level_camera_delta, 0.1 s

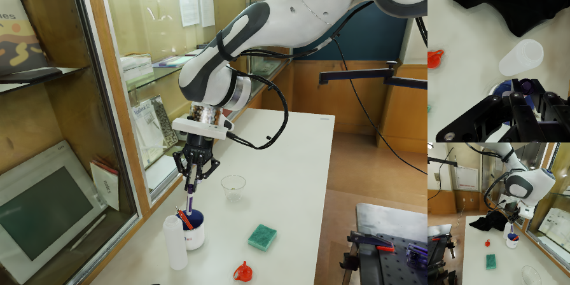R -89 442 620, -25 87 -42, -96 -18 20, 18. Camera 674, -3 45 89, 100 6 0

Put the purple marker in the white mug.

R484509499496505498483
